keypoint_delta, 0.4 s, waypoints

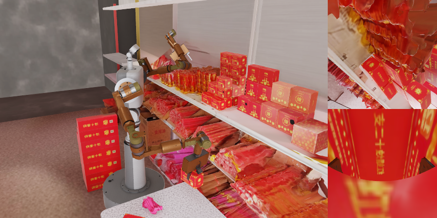R 164 846 1200, -10 98 14, -79 1 -61, 56. L 207 366 2228, 64 77 -3, 77 -64 -5, 84. Base. Camera 1127, 0 34 94, 100 0 0

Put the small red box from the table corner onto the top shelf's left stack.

R424375510501500486513500521 L500500500
